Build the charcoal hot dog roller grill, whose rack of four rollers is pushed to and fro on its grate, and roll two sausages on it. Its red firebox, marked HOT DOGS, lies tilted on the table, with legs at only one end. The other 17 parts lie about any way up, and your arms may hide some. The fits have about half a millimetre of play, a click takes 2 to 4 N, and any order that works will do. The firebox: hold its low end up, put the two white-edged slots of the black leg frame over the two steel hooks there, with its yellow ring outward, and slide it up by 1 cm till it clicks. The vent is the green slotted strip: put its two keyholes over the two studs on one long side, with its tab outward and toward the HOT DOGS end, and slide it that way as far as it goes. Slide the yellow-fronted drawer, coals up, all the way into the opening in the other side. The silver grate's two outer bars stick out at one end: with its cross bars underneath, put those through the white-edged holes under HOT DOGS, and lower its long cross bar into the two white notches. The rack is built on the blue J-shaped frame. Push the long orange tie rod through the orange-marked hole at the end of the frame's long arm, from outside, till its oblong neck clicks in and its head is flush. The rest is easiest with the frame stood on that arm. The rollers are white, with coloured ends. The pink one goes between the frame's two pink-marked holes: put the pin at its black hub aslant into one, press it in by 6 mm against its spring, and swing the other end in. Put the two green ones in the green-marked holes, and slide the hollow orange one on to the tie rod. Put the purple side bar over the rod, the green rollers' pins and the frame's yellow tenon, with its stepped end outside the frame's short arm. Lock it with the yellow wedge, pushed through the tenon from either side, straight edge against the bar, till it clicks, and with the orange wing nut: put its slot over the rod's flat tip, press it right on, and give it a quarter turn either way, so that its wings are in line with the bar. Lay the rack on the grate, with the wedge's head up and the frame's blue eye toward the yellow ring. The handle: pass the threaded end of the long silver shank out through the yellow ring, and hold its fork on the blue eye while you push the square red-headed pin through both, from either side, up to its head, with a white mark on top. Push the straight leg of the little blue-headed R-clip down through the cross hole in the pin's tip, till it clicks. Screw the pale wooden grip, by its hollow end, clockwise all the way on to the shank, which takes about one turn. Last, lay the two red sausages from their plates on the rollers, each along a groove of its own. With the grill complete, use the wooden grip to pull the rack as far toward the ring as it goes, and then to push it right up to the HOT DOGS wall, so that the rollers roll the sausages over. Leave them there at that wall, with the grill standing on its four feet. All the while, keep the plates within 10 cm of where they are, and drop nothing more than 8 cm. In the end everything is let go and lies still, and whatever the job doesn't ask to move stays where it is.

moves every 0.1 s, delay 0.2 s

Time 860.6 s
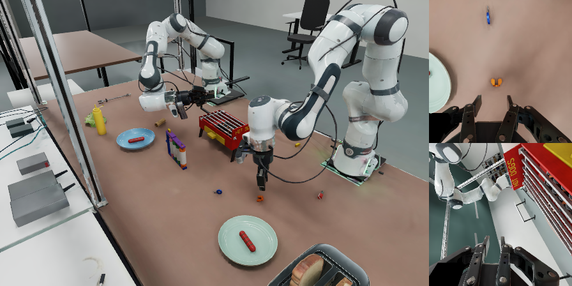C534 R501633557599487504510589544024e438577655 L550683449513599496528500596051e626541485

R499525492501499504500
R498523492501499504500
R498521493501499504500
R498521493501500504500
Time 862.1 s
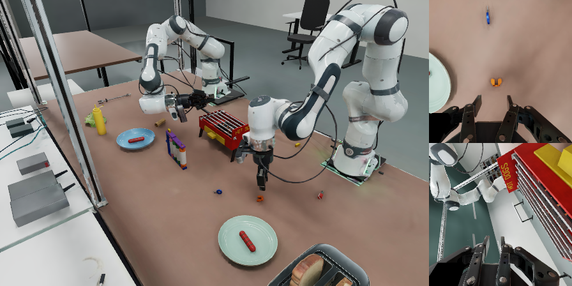C534 R501637557599489504508589544024e438579654 L550683449513599496528500596051e627541485

R499506497
R499505498
R499505498
R499505498
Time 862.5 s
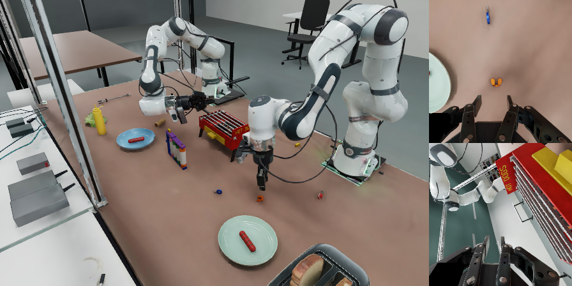C534 R501639556599489504508589544024e437581653 L550683449513599496528500596051e627541485

R499505498
R499505498
R499505498
R499504498
R500503498
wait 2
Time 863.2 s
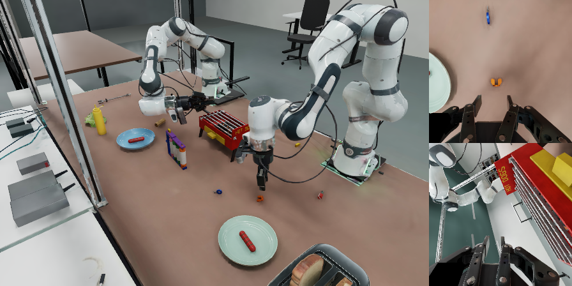C534 R500640556599490504507589544024e437581653 L550683449513599496528500596051e627541485

hold
hold
hold
L501509499
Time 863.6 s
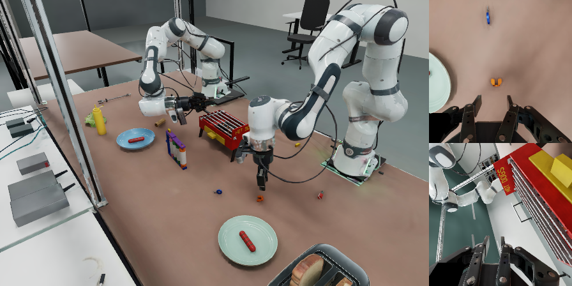C534 R500640555599490504507589545024e437582653 L550683449513599496528500596051e627541485

L502518499
L503526499
L502530499
L501529498
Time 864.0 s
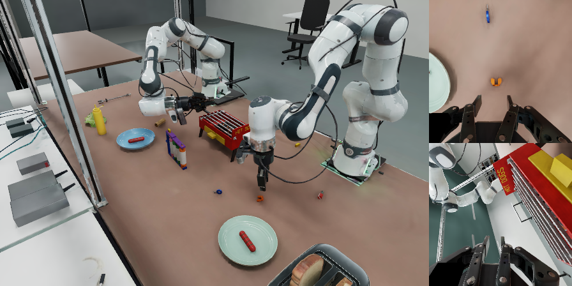C534 R500640555599490504507589546024e437582653 L550684449513599496528500596051e626541485

L499526498
L498522497
L498519497
L498517497
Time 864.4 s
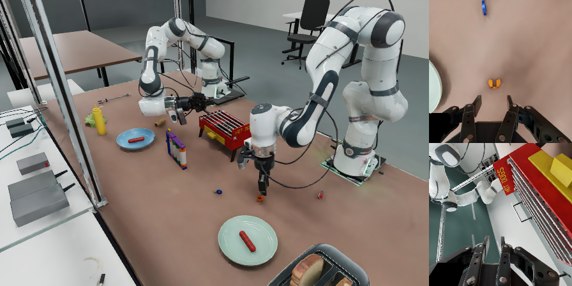C534 R500640555599490504507589546024e437582653 L552690449513599496528500596051e623543483

L498516496
L499516496
L499515496
L499513496
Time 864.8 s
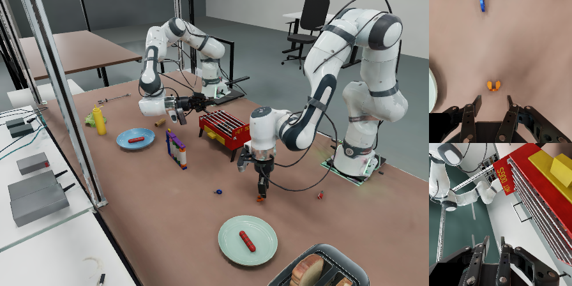C534 R500640555599490504507589546024e437582653 L552693450513599496528500596051e622544482

L499511496
L498509496
L498508496
L498507497
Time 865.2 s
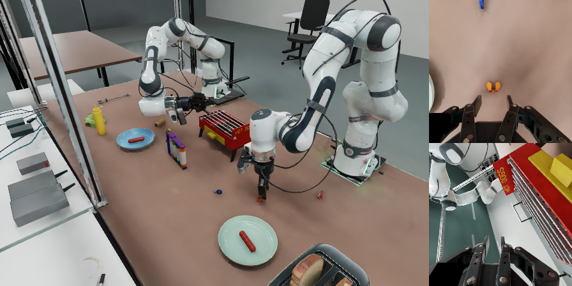C534 R500640555599490504507589546024e437582653 L552695449512599497528500596051e620545482

L498506497
L498505497
L498504497
L497503498
